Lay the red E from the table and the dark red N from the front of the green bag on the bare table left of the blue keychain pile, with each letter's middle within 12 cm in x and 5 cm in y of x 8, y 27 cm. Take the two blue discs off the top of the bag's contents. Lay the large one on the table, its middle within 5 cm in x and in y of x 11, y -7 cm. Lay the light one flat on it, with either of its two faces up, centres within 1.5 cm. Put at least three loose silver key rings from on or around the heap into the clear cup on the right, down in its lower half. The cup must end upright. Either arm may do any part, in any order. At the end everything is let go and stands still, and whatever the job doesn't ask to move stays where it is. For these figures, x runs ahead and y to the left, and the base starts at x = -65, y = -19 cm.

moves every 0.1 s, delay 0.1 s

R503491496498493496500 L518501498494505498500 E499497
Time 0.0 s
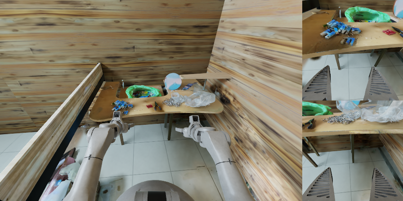C533 R560663408498566575600504499119e552603261 L452657411501560580600499500119e438602265 E500533

R507481493496485493500 L536502496488510496500
R512475492494483491500 L544499498486511495500
R513475491494483491500 L542498498486511495500
R508474490493483494500 L543497498486512495500
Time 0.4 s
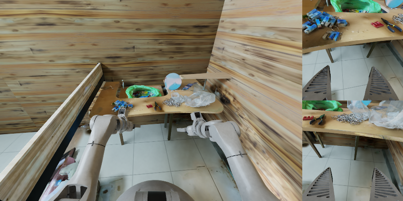C533 R560657404490571569598496518119e565603265 L466658408513572568599493488119e438598276 E500533

R508475487491484495500 L541496499486511495500
R506475485490485496500 L541496499486511495500
R505475484489485497500 L542495498486512495500
R504475482488486497500 L530491493488511499500e472443550
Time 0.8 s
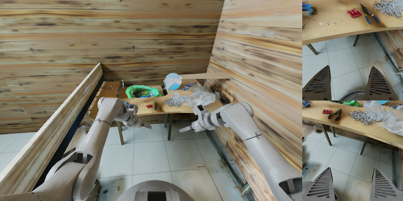C533 R559649396478581554590497543119e585595274 L486659405531582548594480473119e435586294 E500533

R510475482488488495500 L522486490489512502500e480441545
R516472475487490493460e565424535 L519479480492514505500e480442538
R523465473487492492460e555419532 L512470478497514506500
R525461469488494491460e546417526 L510470468499515508500
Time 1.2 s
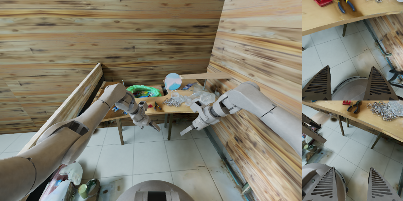C533 R555644384471590533581504559087e605576285 L500654396537589529588477458119e428566310 E500533

R525456472491497490475e535420520 L508469466500515509500
R521454473494500490485 L507473463500514509460e489462513
R514454472496501490500 L506476460500514509460
R512459467495501489500 L505480458500513509460
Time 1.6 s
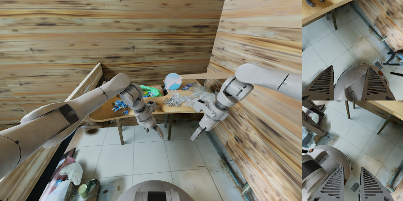C533 R560635363482597513578506562048e618548292 L505645378531593518579486440087e424552316 E500533

R511460464495501489500 L507486451499513509475
R508460465495501489500 L507488450498513508484
R507466459493501489500 L508488450498513508500e505468510
R504477481498500494500e500464502 L508488451499513508500e509459513
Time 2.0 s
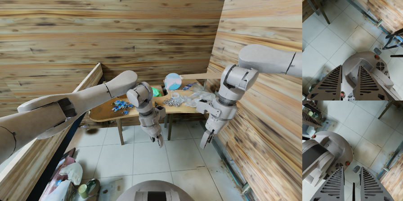C533 R564624342497600499580503560049e620531294 L507641355521597509567493426049e425544319 E500533

R500487505503500498500e500476500 L509483456500512508500
R499493508 L510483455500512508500
R499497504 L512484453500513508500
L512483452500514508500
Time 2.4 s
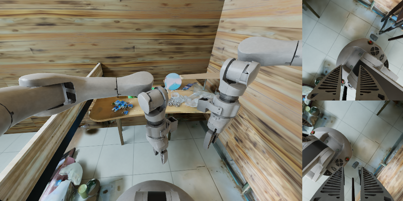C533 R565620340501600499580499560049e620522295 L510638333510599503553498415049e432529323 E500533

Re499487500 L513484451500514508500
Re499487500 L509489473500508504500
R499494506 L505494495
hold
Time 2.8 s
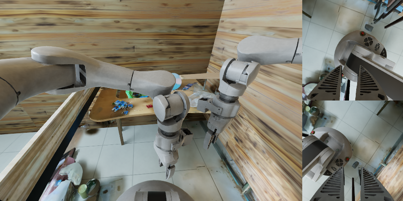C533 R565619340501600500580499560049e620520295 L513634318502600502540501408049e444516325 E500533

R501503497
R501502498
hold
hold
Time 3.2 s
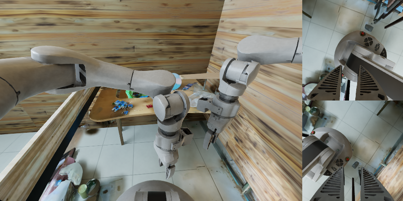C533 R565620340501600499580499560049e620519295 L513633319502600502540501409049e444516325 E500533

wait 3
B505501501
B510501501
B515502501
B519502501
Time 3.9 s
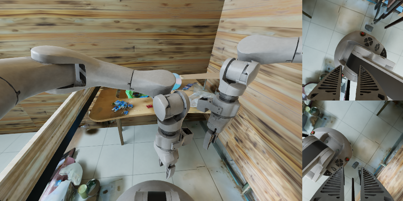C533 R565620341501600499580499560049e620519295 L513633319502600502540501409049e444516326 E500533

B521503501
B521503501
B522504501
B522504501
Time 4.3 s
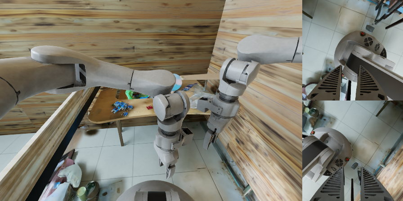C533 R564616345501600499580499559049e619515299 L512630323502600502540501408049e443512330 E500533

B522504502
B522504502
B522504502
B522504501
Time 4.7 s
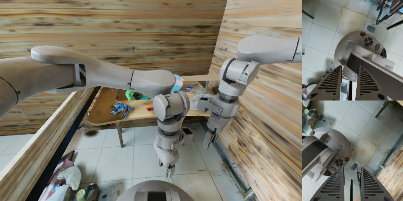C532 R562613346501600499580499560049e617512300 L511627325502600502540501408049e442509331 E500533

B522504501
B522504501
B522503502
B522503502
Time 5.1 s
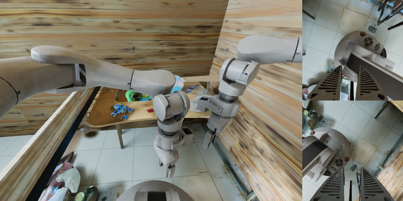C532 R564620346501600499580499560049e620520301 L513634325502600502540501409049e444516331 E500533

B522503502
B522504501
B522504501
B522504501
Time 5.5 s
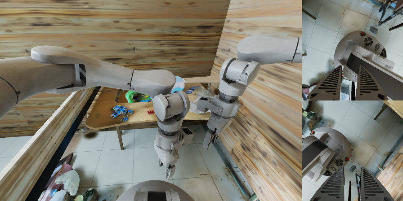C533 R565619341501600499580499560049e621518296 L514633319502600502541501409049e445515326 E500533

B522504501
B521504502
B521504502
B521504502
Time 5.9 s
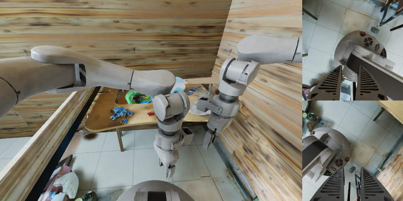C533 R565618340501600499580499560049e620518294 L513632318502600502540501409049e444514325 E500533

B522504501
B522504501
B522504501
B522504502
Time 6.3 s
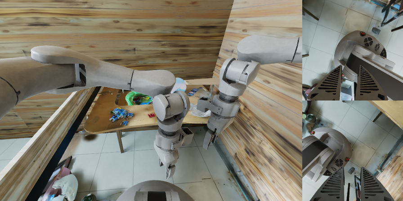C533 R565621340501600499580499559049e620520294 L513634319502600502540501408049e444516325 E500533

B522504502
B522504502
B522504501
B522503501
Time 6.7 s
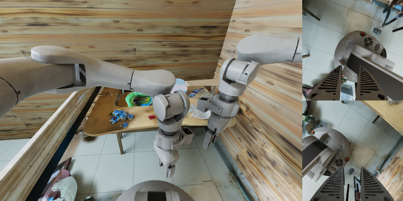C533 R565620341501600499581499559049e619519295 L513633320502600502540501408049e444516327 E500533

B522503501
B522503502
B522504502
B522504502
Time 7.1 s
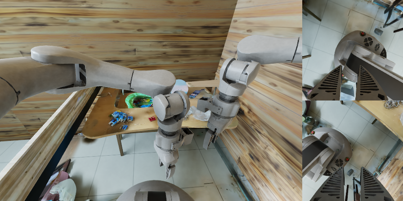C532 R564616341501600499581499559049e619516295 L512630320502600502540501408049e443512327 E500533

B522504501
B522504501
B522504501
B522504502
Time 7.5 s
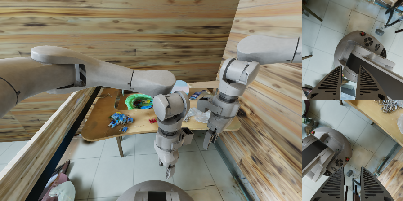C532 R566617341501600499580499560049e622516296 L515630319502600502541501409049e446513325 E500533

B522504502
B522504501
B522504501
B522504501
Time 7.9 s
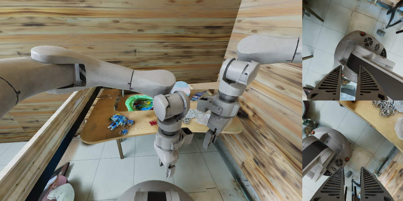C533 R566619342501600499580499560049e621518297 L514633319502600502541501409049e445515325 E500533

B522504502
B522504502
B522504502
B522503501
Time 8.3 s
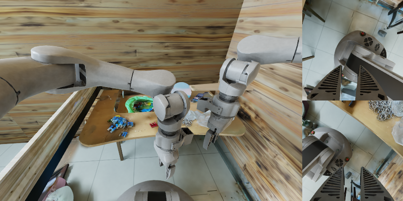C533 R565619340501600499581499559049e620518295 L513632319502600502540501408049e444515326 E500533

B522503501
B522503502
B522504502
B522504501
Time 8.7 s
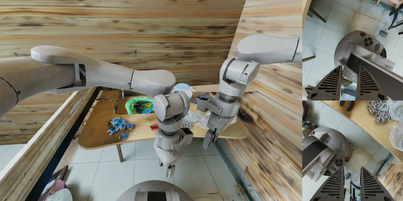C533 R566617338501600499580499559049e621517293 L514631317502600502540501408049e445513323 E500533

B522504501
B522504501
B522504502
B522504502
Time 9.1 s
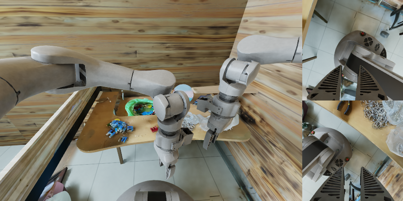C532 R569616344501600499580499560049e625516299 L518630322502600502541501409049e448512328 E500533

B522504502
B522504501
B522504501
B522504502
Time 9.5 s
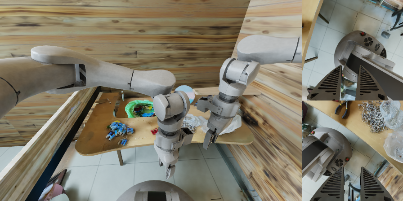C532 R567617341501600499580499560049e622517296 L515631319502600502541501409049e446513325 E500533

B522504502
B522504502
B522503501
B522503501
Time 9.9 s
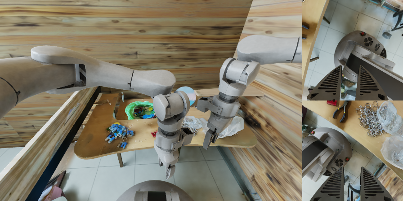C532 R565617344501600499580499560049e621517299 L513631322502600502541501409049e444513328 E500533

B522503501
B522504501
B522504502
B521504502
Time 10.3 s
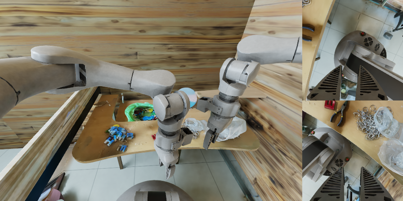C532 R566619339501600499580499560049e621518293 L514633317502600502541501409049e445515323 E500533

B522504502
B522504501
B522504501
B522504502
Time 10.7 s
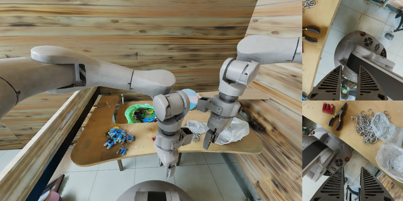C533 R562621340501600499580499560049e618520295 L511634318502600502541501409049e442517325 E500533

B522504502
B522504502
B522504501
B522504501
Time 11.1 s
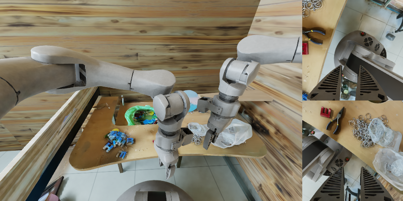C533 R566619341501600499580499560049e621518296 L514633319502600502541501409049e445515326 E500533

B522503501
B522503501
B522503502
B522504502
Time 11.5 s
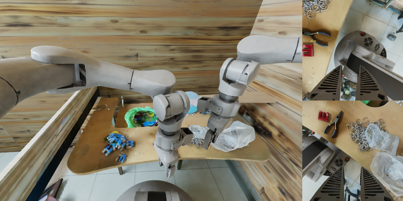C533 R566618342501600499580499560049e621518296 L515632320502600502540501408049e445514327 E500533

B522504502
B522504501
B522504501
B522504502
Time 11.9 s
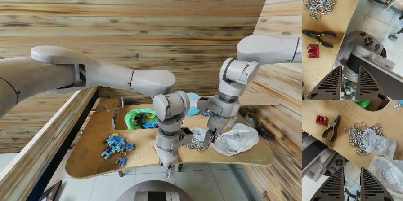C533 R564621341501600499580499560049e620520296 L513634318502600502541501409049e444517324 E500533

B522504502
B522504502
B522504501
B522504501
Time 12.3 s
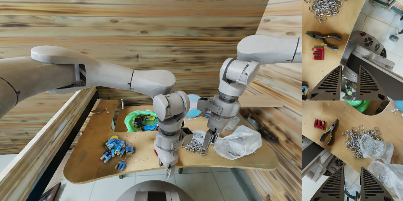C533 R563620342501600499581499559049e618519295 L511633320502600502540501408049e443515327 E500533

B522504501
B522503502
B522503502
B522503502
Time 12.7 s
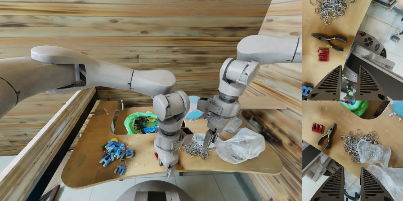C532 R566622338501600499580499559049e621521293 L514635317502600502540501408049e445517324 E500533

B522504501
B522504501
B522504501
B522504502
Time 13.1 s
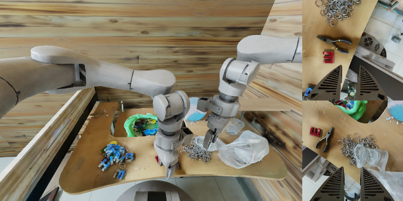C533 R563616343501600499579499561049e619515298 L512629320502600502542501409049e443511325 E500533

B522504502
B522504502
B522504501
B522504501
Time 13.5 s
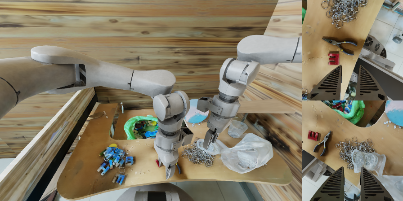C533 R565619341501600499580499561049e621518296 L514633319502600502542501409049e445515325 E500533

B522504501
B522503501
B522503502
B522503502
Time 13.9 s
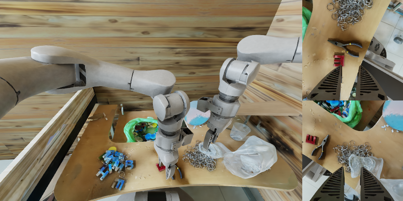C533 R563621341501600499580499559049e618520296 L511634320502600502540501408049e442516327 E500533

B522504502
B522504501
B521504501
B521504501
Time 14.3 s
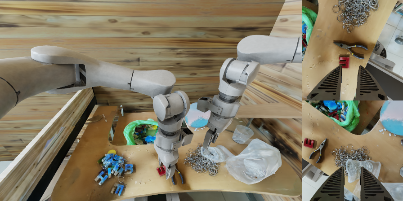C532 R564616342501600499580499560049e619515297 L512630320502600502541501409049e443512326 E500533

B522504502
B522504502
B517503501
B512503501
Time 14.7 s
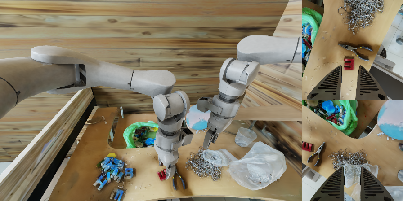C533 R565620342501600499580499559049e620519296 L513633320502600502540501408049e444516327 E500533

B507502501
hold
hold
hold
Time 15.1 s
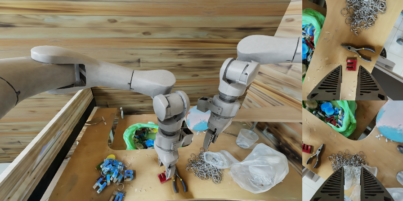C533 R562619343501600499580499560049e617518297 L510633321502600502541501409049e441515327 E500533

hold
L498514498
L496527497
L497527496e505506501
L499521496e509496500
L502509504
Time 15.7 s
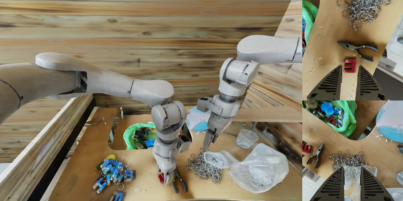C533 R562619343501600499580499560049e617518297 L509641319502600501541500409049e442519328 E500533

L501504503
L500503502e506491499
L500502502e506491499
L501499504
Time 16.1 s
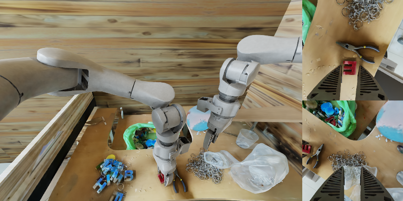C533 R562619343501600499580499560049e617518297 L509643319502600501541500409049e444517328 E500533

L500500503
hold
hold
hold
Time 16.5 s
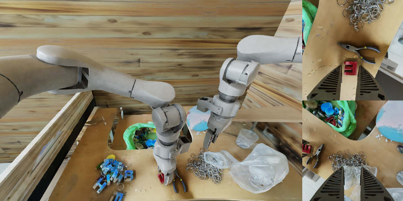C533 R562619343501600499580499560049e617518297 L509643320502600501541501409049e444516328 E500533

hold
L500500500500500500479
L500500500500500500479
L500500500500500500491
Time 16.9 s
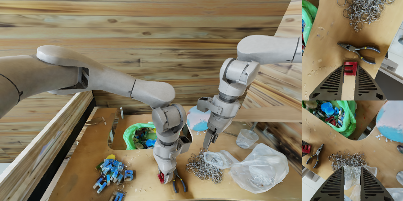C533 R562619343501600499580499560049e617518297 L509643320502600502541501409036e444515328 E500533

L500500500500500500494
L500500500500500500494
L500500500500500500494
L500491500500500500504
L500482500
L500477499e506468495
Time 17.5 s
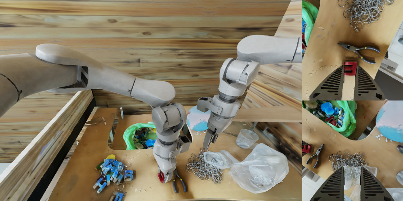C533 R562619343501600499580499560049e617518297 L509641320502600502541501409034e444513327 E500533

L499477500e508463493
L502484503
L502493502
L500499498
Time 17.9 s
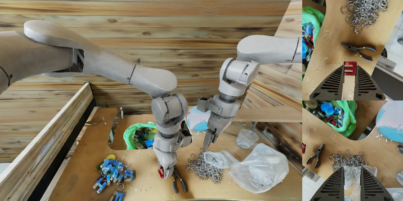C533 R562619343501600499580499560049e617518297 L509634321502600502540501409034e446504326 E500533

L500500497
L500500497
L500500497
hold
hold
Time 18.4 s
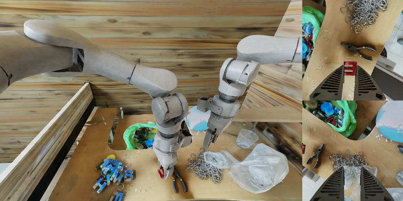C533 R562619343501600499580499560049e617518297 L509634321502600502541501409034e445503325 E500533

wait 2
L478493506
L456486513
L444486520
L442489520e450487485
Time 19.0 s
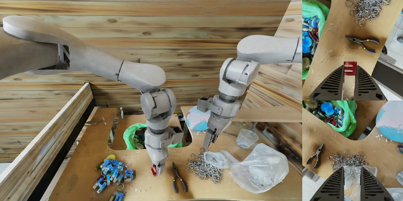C533 R562619343501600499580499560049e617518297 L499631323502600501540500409034e435502324 E500533

L441494519e452491482
L442495521
L441498520
L441499518
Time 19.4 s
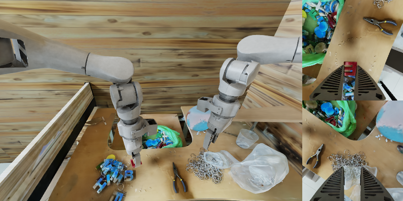C533 R562619343501600499580499560049e617518297 L476629331502600502540501408034e415500317 E500533

L440501515e457506473
L439502514e462503470
L441498517
L441498517
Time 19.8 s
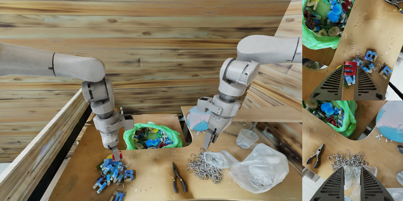C533 R562619343501600499580499560049e617518297 L453630338502600501540500408034e398502307 E500533

L442499516
L443498517
L449498519
L452500521e490492481
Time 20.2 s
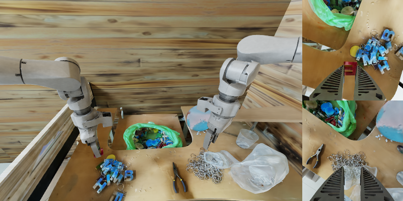C533 R562619343501600499580499560049e617518298 L430631342501600500540499408034e388503296 E500533

L464510518e496497492
L475516520503500500500
L484521511
L490522503
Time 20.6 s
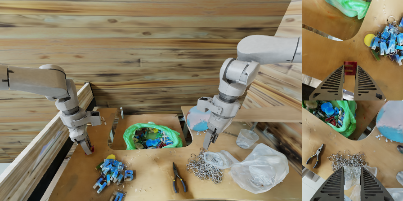C533 R562619343501600499580499560049e617518298 L417636348502600501540500409034e386503292 E500533

L495517502
L497513501
L498506501501500501514
L499502501501500500511
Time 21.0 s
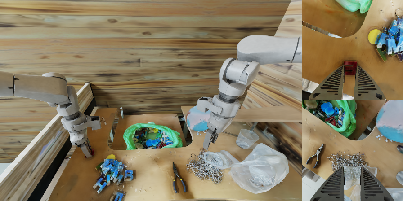C533 R562619343501600499580499560049e617518298 L415642349502600502540501408036e387505294 E500533

L499500500500500500507
hold
hold
hold
